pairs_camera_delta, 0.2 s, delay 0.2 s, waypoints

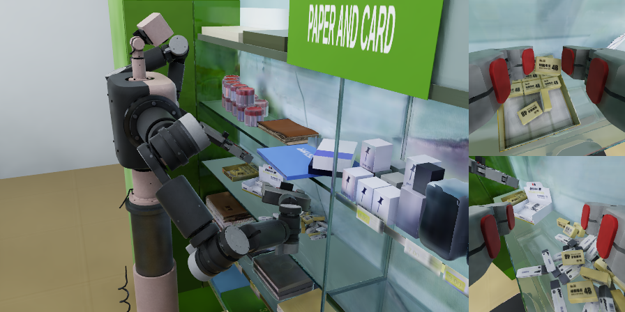R 172 124 1525, 6 -4 100, 97 24 -5, 106. L 68 11 1893, 83 52 22, 11 24 -96, 40. Camera 744, 0 -94 -34

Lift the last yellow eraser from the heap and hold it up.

R: position x=+18 y=+12 z=-10 rotation rx=-3.9 ry=+1.7 rz=-10.3 grip=+1 | L: position x=-1 y=+0 z=+1 grip=-1
